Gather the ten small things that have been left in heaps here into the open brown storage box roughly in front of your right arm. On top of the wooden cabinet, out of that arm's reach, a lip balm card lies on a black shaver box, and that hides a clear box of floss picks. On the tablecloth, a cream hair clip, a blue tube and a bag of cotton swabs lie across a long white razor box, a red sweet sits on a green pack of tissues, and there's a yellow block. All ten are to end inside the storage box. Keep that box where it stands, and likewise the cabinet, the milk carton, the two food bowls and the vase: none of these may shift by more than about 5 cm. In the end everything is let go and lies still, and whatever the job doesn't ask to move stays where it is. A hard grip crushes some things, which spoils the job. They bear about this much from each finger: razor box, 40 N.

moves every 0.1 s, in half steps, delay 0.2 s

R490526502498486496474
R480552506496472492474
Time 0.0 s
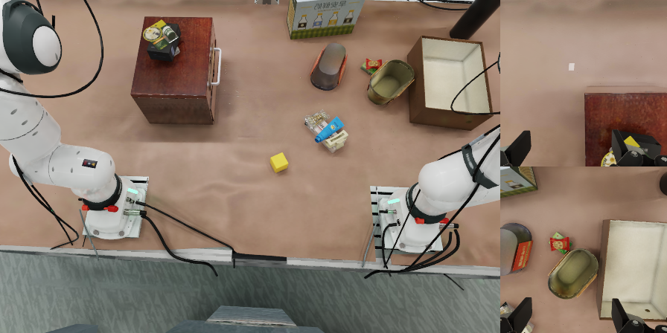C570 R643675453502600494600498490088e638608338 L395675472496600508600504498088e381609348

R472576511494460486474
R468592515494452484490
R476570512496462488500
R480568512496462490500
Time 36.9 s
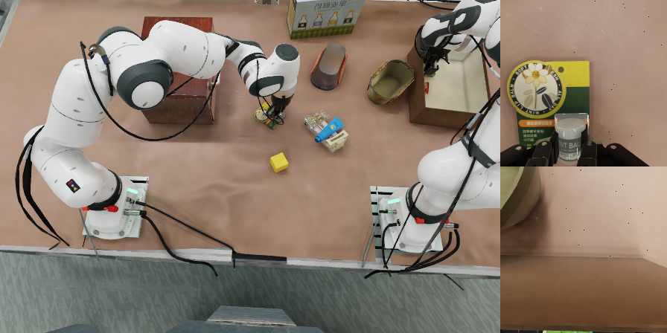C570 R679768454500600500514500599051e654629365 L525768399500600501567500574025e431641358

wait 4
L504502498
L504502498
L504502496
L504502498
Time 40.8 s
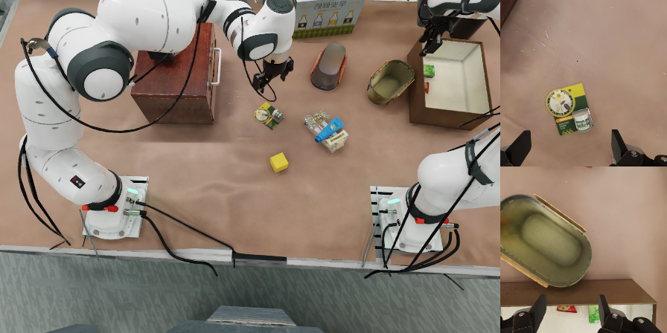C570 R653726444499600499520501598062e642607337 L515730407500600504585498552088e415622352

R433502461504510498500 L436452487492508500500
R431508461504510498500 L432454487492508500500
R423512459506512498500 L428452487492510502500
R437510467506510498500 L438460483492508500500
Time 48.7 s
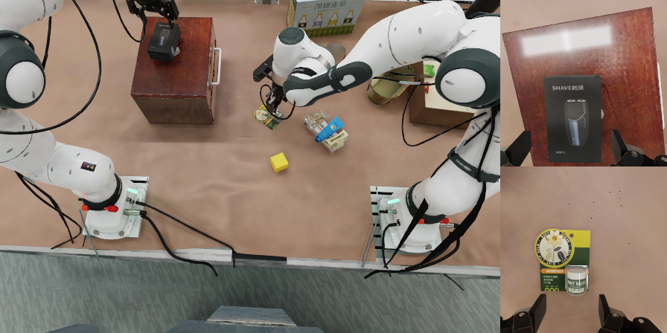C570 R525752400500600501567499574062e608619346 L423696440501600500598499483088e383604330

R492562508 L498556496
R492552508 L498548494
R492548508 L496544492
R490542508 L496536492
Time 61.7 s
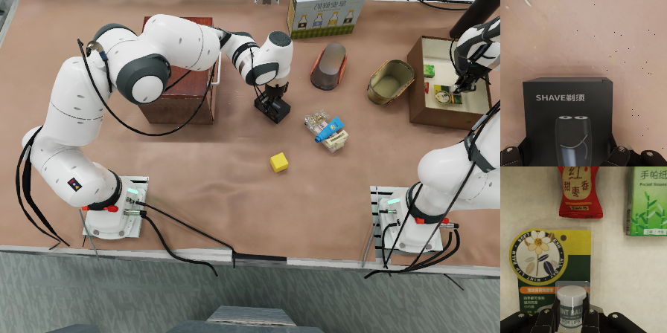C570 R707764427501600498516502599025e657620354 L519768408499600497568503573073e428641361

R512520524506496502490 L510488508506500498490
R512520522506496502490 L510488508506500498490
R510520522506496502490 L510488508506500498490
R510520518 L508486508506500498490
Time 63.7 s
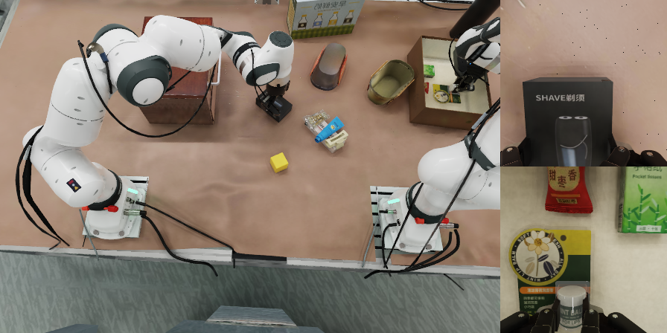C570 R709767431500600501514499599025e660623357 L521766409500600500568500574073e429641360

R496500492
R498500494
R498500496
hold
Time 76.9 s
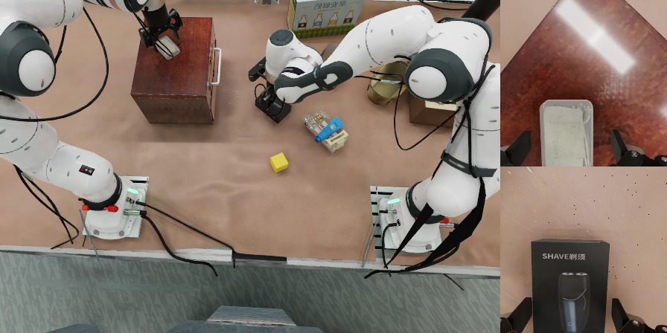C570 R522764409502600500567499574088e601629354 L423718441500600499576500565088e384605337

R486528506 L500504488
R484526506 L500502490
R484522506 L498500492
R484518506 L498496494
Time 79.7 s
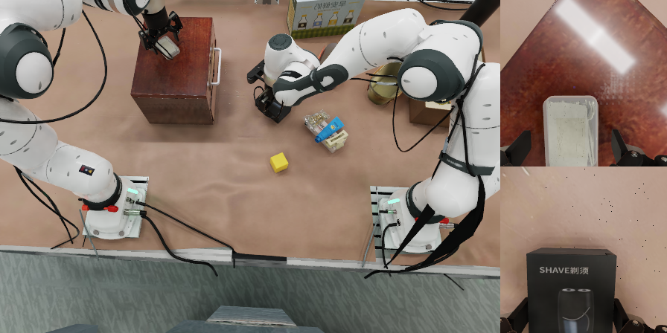C570 R520768410500600500568500574088e599632356 L423718439500600500576500565088e384605336

R502498498500502500460 L500500502500500500460
R502500498500500500460 L500500502500500500460
R502502498500500500460 L500500502500500500460
R502502498500500500460 L500500502500500500460
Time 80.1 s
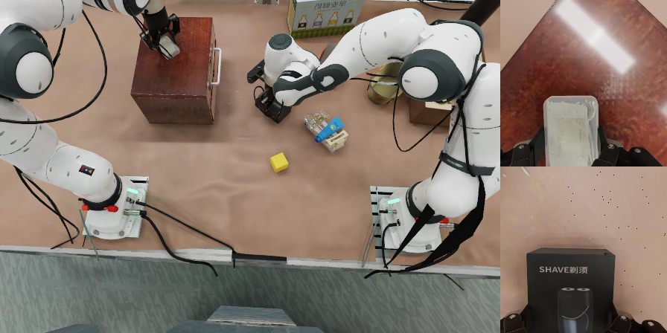C570 R520768410500600500568499573073e599632356 L423718439500600500576500565059e384605336

L500500502500500500460
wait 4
R506468498500504500490 L500482502
R508436498500506500490 L500462502
R534398501498512500490 L510436498
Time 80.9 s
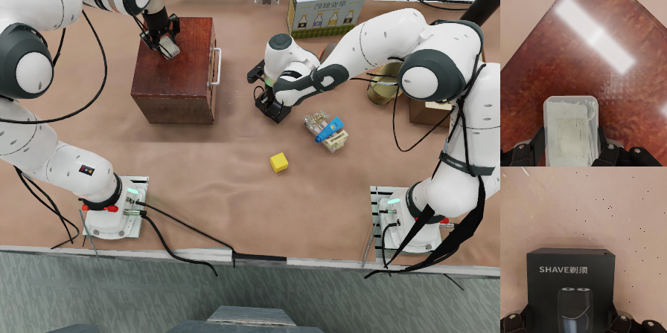C570 R520768410500600500568499573073e600631355 L423718439500600500576500565059e384605336

R558366503498518502490 L518414490
R578370501498520502490 L532414477
R588386496498518502490 L543424469
R588410490496516502490 L547438465
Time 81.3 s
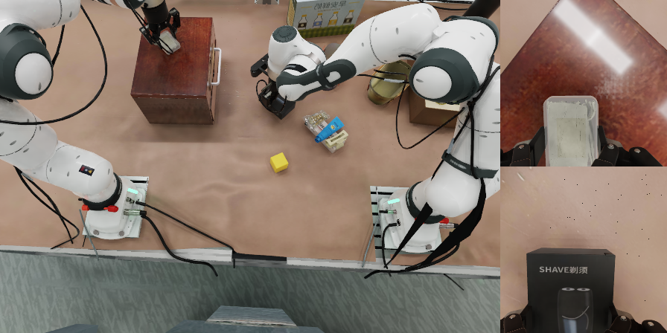C570 R526755411501600502573498568073e604624350 L425711440501600501577499564059e384605334

R562438485494512504490 L535458469
R560450487494510504490 L537470469
R560452491494510506490 L539478469
R570450495496510506490 L547480467
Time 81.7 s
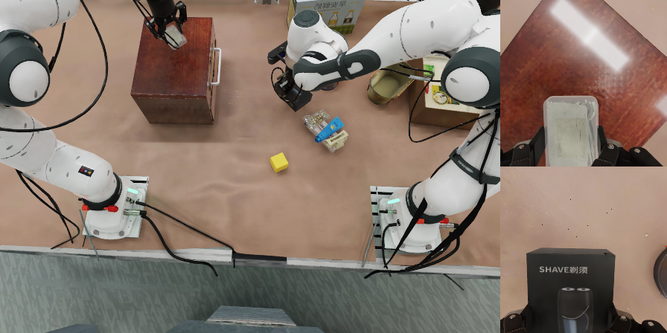C570 R539746411502600502579497561073e613615343 L433704438501600501578498563059e384604332

R556452497496506506490 L539482471498496504490
R560450499498506506490 L541486471
R564452499498508506490 L543490471
R572452499498508506490 L547492471496496504490
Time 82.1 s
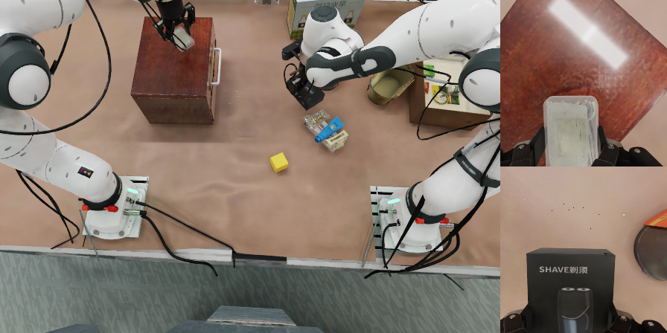C570 R551742411503600501583497556073e618611338 L440704434501600501578498562059e385604332

R558456501498506506490 L538494477496496504490
R562456501498506506490 L542498479498496504490
R564456501498508506490 L546502481498496504490
R574456503498508506490 L552506479498494504490
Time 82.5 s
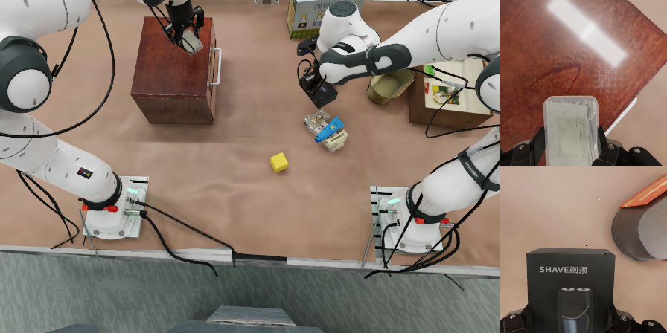C570 R562739411503600501586497551073e622607332 L447703431501600501579498562059e387604331

R560460503498506506490 L544504485498494504490
R564460503498506506490 L546508487498496502490
R566460501498506506490 L548508489
R574460503498508506490 L554512489
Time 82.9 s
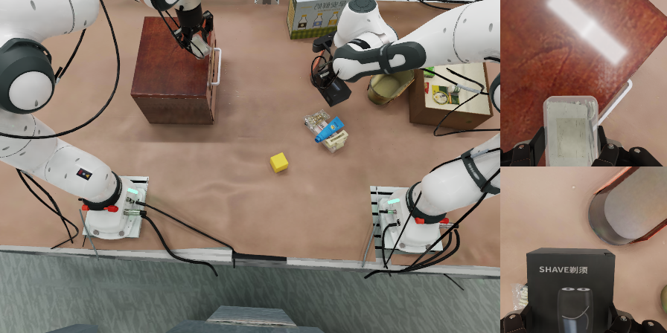C570 R574736411503600500589497546073e626605327 L455705427501600500579499562059e388605332

R558462503500506506490 L546508491500494502490
R562462503500506506490 L548510491500494502490
R564462503500506506490 L550512491
R574462503500508508490 L556512489
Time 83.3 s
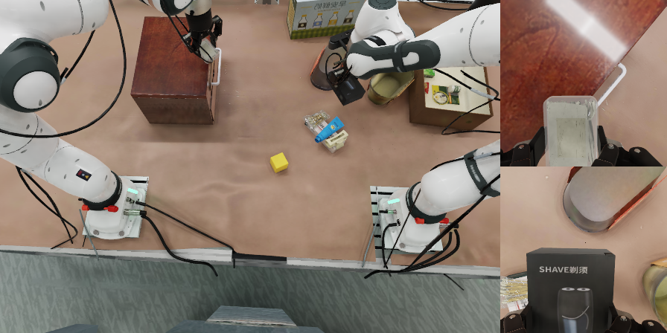C570 R586734411503600500591497540073e630603322 L462707424501600499579499562059e390606334

R558464505500506508490 L546510493
R562462505500506506490 L548512491
R564462505500508506490 L548514493
R574462507500508506490 L552516491
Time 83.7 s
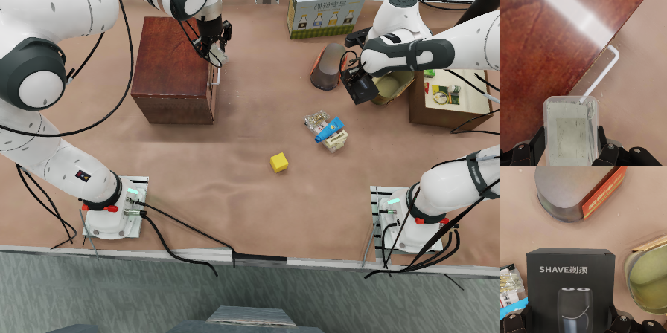C570 R598733411503600500594497535073e633602317 L469709422502600499579499562059e393607336

R560466507500506506490 L542512495502498504490
R564466507500506506490 L544514495504498506490
R566466507500506506490 L546516497504498506490
R576466507500508506490 L550518495504496506490
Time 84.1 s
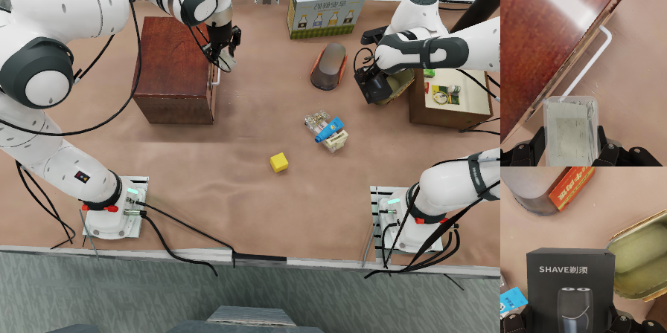C570 R610731411503600500596497529073e635602313 L477712419502600498579499562059e396608338

R560466509502504506490 L540514499506496506490
R566466509502506506490 L540516501506498506490
R570466509502506506490 L540518503506498508490
R580466509502508504490 L544522501506498508490
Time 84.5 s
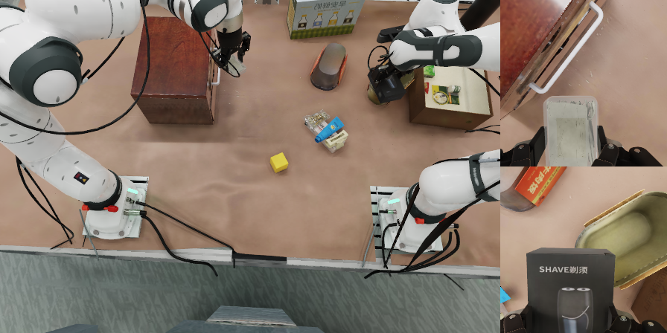C570 R621730410502600499597498523073e637601311 L484715416503600497579499562059e399610341

R566466509502504504490 L536518505506498508490
R570466509502504504490 L540520503508498506490
R574466511502504502490 L542522503508498506490
R586468510502506502490 L546526501508498506490
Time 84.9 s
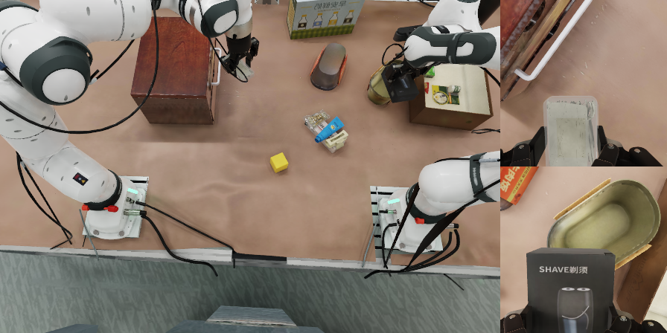C570 R632729410501600499599499517073e639601309 L491718413503600497579500561059e402612343

R572468511 L536520503506498508490
R578470511502504500490 L538522503506498508490
R582468511502506500490 L540526505508496506490
R592468510502506500490 L544530503508496506490
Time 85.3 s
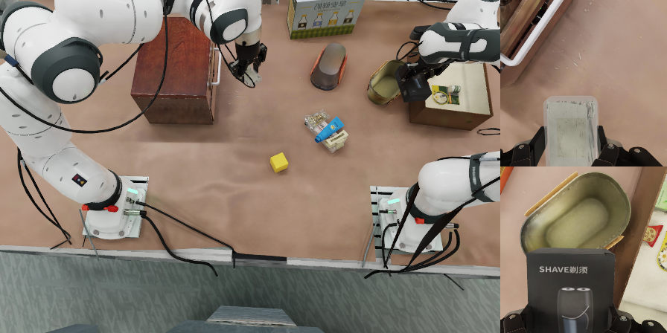C570 R644729409500600499599500511073e640601308 L497723411502600497579500561059e406614345

R576468513 L536524505508498506490
R580466513502504500490 L536528503506498506490
R584466516502504498490 L538530505508498506490
R596464516502506498490 L542534505508498506490
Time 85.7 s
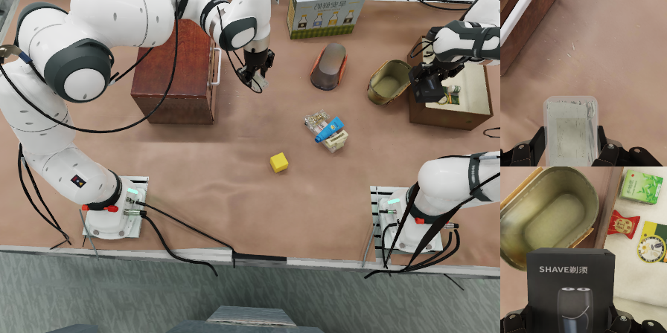C570 R655729408499600499600501505073e641601307 L504727409502600497579500561059e410617348

R582466519 L534528507508498506490
R586470520502504500490 L536532505506498506490
R590476520500506500490 L536534507508498504490
R600482522500506500490 L538540507508498504490
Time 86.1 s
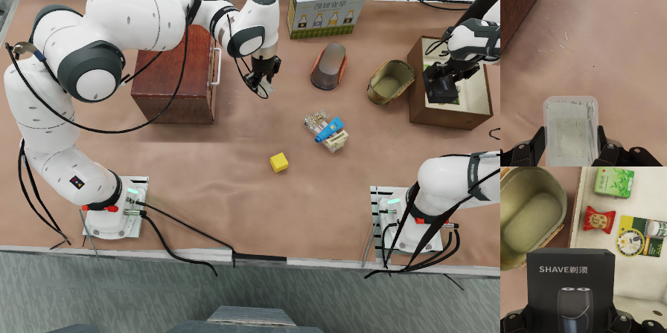C570 R667728407500600500600500499073e643601307 L509733407502600496579501561059e414620350

R586484524500504498490 L530532509508498504490
R590500524498504498490 L528538507508498506490
R592512526498506498490 L528540509508498506490
R601522528498506498490 L530546509508498504490
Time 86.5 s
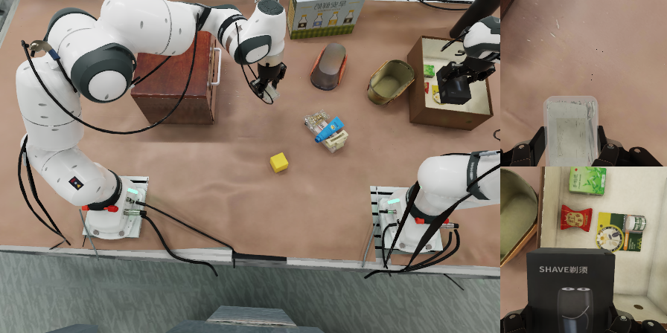C570 R678727406499600501600501492073e644601309 L514739405502600496580501560059e418624352

R587518532 L524538512508498504490
R577536535500502498490 L522542514508498504490
R565552537502502498490 L518546516508498506490
R559568539502504500490 L520552516508498506490
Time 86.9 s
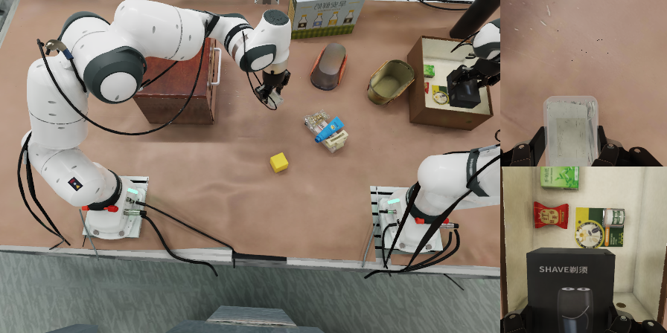C570 R688732404500600499599500487073e646602315 L518746403502600496580501560059e421628354

R549556537 L516542516508498504490
R539564535 L514546516508498504490
R531572531 L508548518510498504490
R527586528 L506552520510498504490
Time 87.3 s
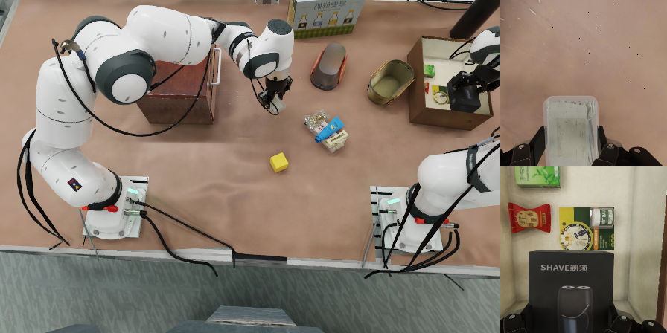C570 R693741406500600499599500484074e648604323 L520754402502600496580501560059e424632356

R522580522 L504542518510498504490
R520578520 L504538518508498504490
R518570520 L502530518508498506490
R516564520 L502524520508498506490
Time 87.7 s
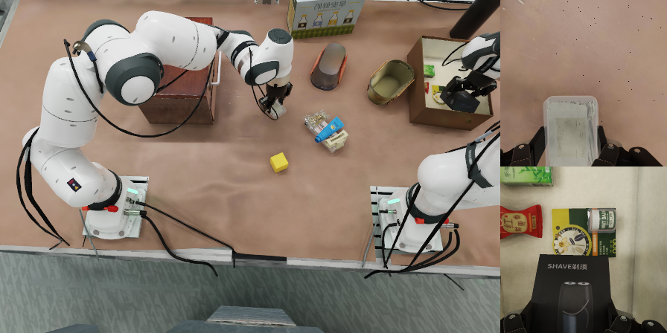C570 R694751407501600499599499484073e649606332 L521761402502600496580501560059e427636357

R516558520 L502520520510498504490
R514548522 L502518520510498504490
R514540522 L500514518510498504490
R512536522 L500512518508498504490
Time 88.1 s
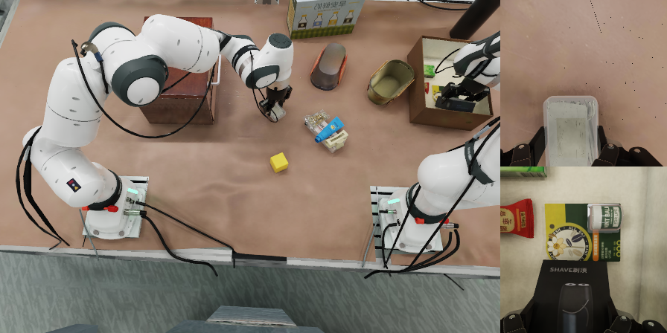C570 R695759406501600499599499484074e650609338 L521766403502600496580501560059e428639358

R510540522 L500506518508498504490
R510544522 L498508516508498504490
R510548522 L494508514508498504490
R510552522 L492510512508498504490
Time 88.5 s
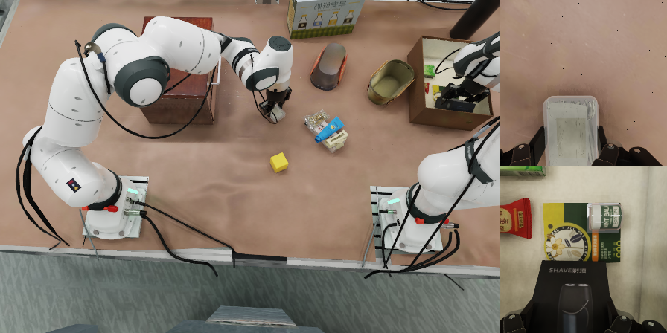C570 R695759406500600500599500484074e650609338 L521768402501600496580501560059e429640359

R510552522 L492508512508498504490
R510552522 L492504512510498504490
R510552522 L494500512510498504490
R510552522 L492498512508498504490
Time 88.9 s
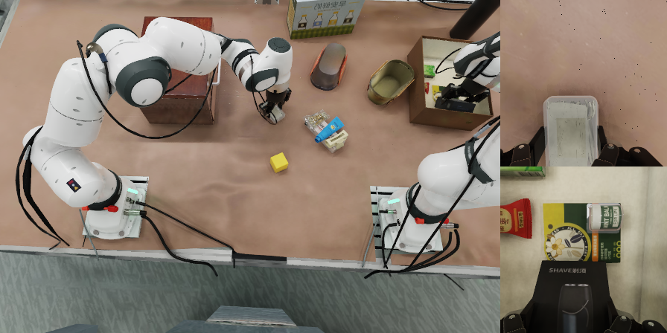C570 R695759406500600500599500484074e650609338 L521769403502600496580501560059e429640359

R508552522 L492498512508498504490
R508552522 L492498512508498504490
R508552522 L494496510506498504490
R508552522 L494496504
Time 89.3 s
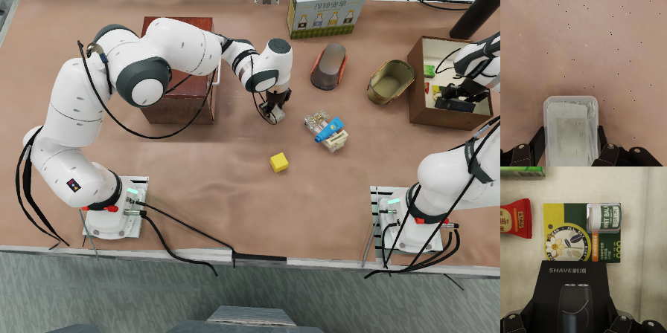C570 R695759406500600500599500484074e650609338 L521769403501600498580501561059e429640359

R508552522 L496496502
R508552520 L496496500
R508552522 L498496500
R508552520 L498496500
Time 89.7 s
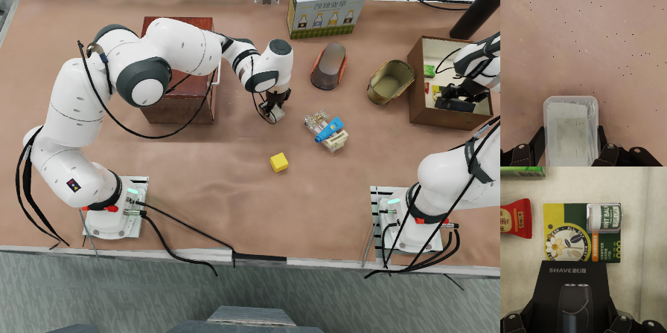C570 R695759406500600500599500484074e650609338 L520769404500600499579500561059e429640359

R508552520 L498496500
R508552520 L498496500
R508552520 L498496500
R508552520 L498496500
R510552520 L498496498
R510552520
R508552520
R508552520
R508552520 L496500498
R508552520 L496500498
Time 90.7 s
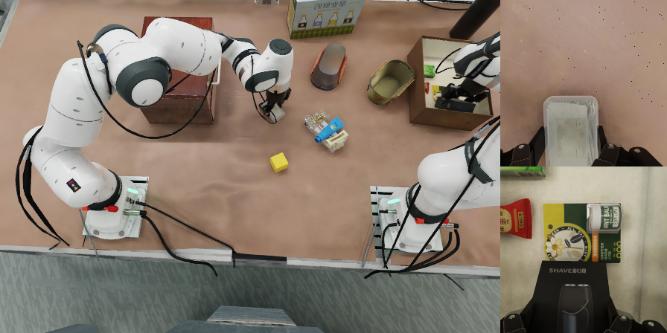C570 R695759406500600500599500484074e650609338 L521769404500600500579500561059e429640359

R508552520
R508552520
R508552520
R508552520
R510518522512496498490
R510484524524496496490
R513484538538496493490
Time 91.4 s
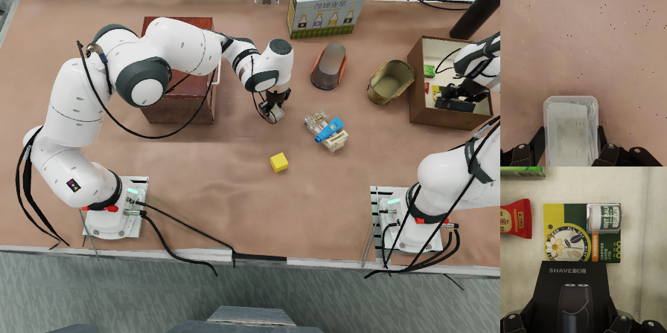C570 R695759406499600500599501484074e650609338 L520769404500600500579501561059e429640359

R511486546544496493490
R509484542536496493490
R511488538534494493490
R511492538534496493490
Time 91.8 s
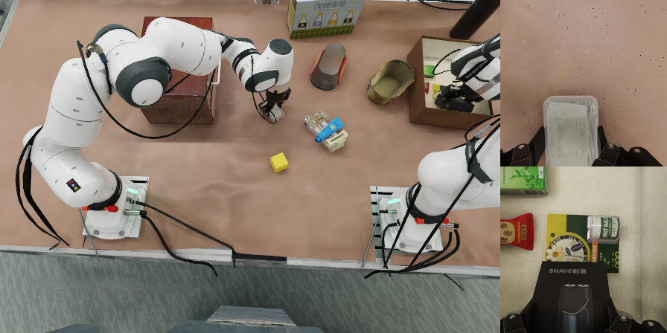C570 R695759410503598518599500484074e651609337 L520769404500600500579501561059e429640359

R513494536534494493490
R517500532528494493490
R515504532524496496490
R515510540524496496490
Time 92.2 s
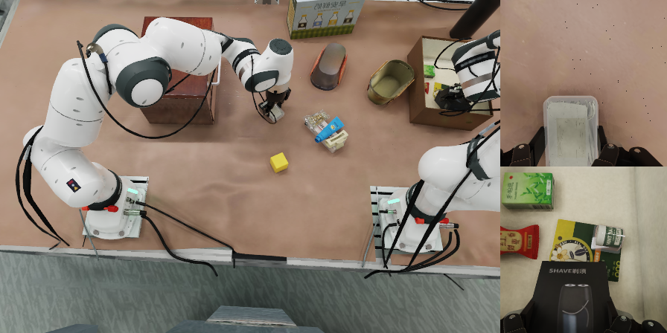C570 R695759410505595532599500484074e652609338 L520769404500600500579501561059e429640359

R515516544526498498490
R515518542524498498490
R515516542518498498490
R513510542514498500490
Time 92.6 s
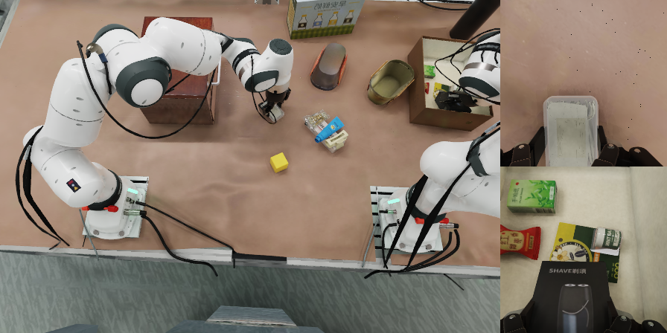C570 R695760410507591541599499485074e655610338 L520769404500600500579501561059e429640359

R513506542510498500490
R511506542508498500490
R511504542508498500490
R511504542508498500490
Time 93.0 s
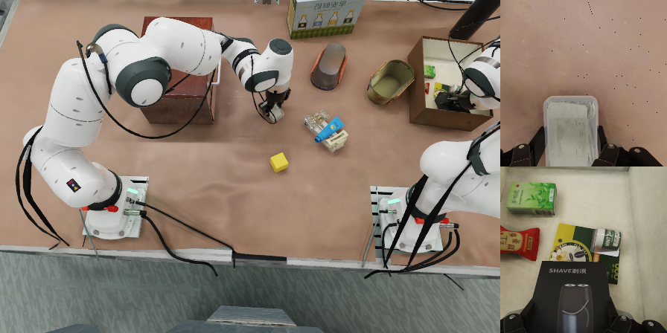C570 R695760410507590544599499485074e656610339 L520769404500600500579501561059e429640359

R511506542506498502490
R509504538506498502490
R509504536506498502490
R509504534506498502490
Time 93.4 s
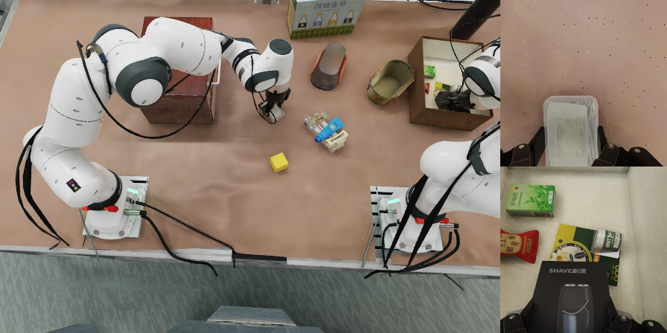C570 R696760411508589544599499485074e657611340 L520769404500600500579501561059e429640359

R507504530
R506504520
R500502510
R498502504
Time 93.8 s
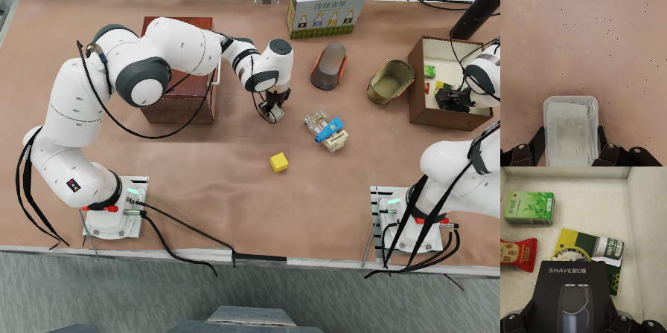C570 R697761414507588546599500485074e658612341 L520769404500600500579501561059e429640359

R496502502
R496502502
R496502502
R496500502
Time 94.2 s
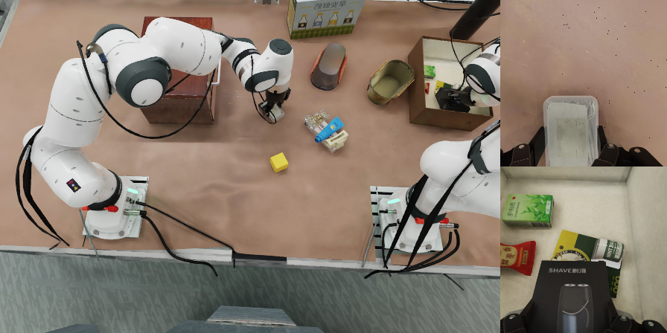C570 R697761415507588547599500486074e658612341 L520769404500600500579501561059e429640359

R496500502
R496500502500500500515 L500502500500500500514
R496500502500500500515 L500502500500500500513
R496500502500500500515 L500502500500500500513
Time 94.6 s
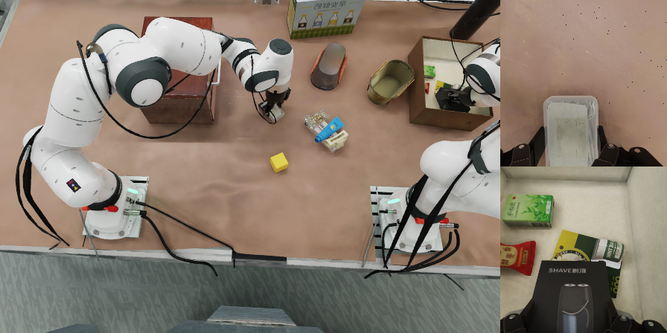C570 R697761415507588547599500486074e658612341 L520769404500600500579501561059e429640359

R496500500500500500511 L500500500500500500509
hold
R502494496
R504494494
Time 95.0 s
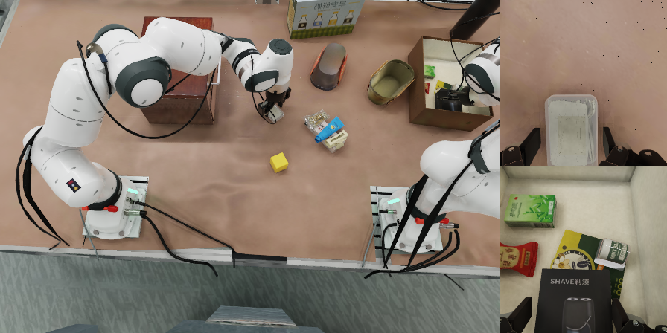C570 R696762416506588547599501486088e659612342 L520769404500600500579501561071e429640359

R504494494
R504494496
R502492496
R502492496
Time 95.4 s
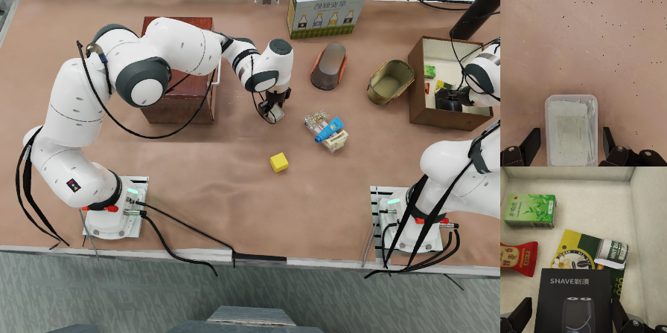C570 R697762415506588547599501486088e659612342 L520769404500600500579501561071e429640359

R500468496496500500500 L502482500
R500462496 L502482500
R498442496492500500500 L500466500
R490444490492500500500 L498472498
R488432488490500502500 L494452496
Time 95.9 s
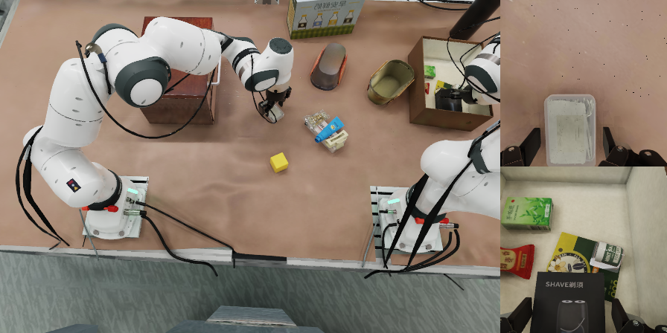C570 R699759417506589545599500486088e657611340 L521767405500600500579500561071e429639358

R480426482488502502500 L494462494
R480414482488502504500 L492446492
R474418476488502504500 L492460492
R458398473484496504500 L484444492
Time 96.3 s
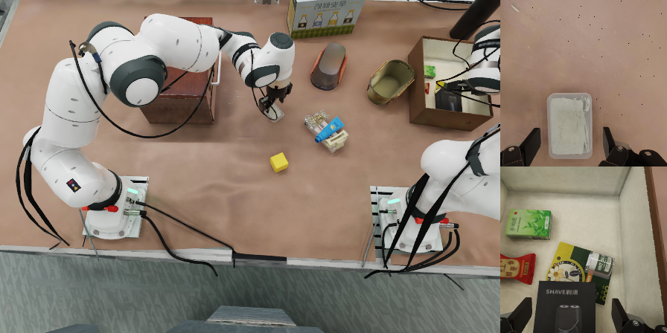C570 R700749418507591541599498486088e652607332 L520761405500600501579499561071e427636357

R441380471478492502500 L478430494
R405382470476488502500 L464416499
R381390466474488500500 L454406503
R377422462476488498500 L448416503494502498500
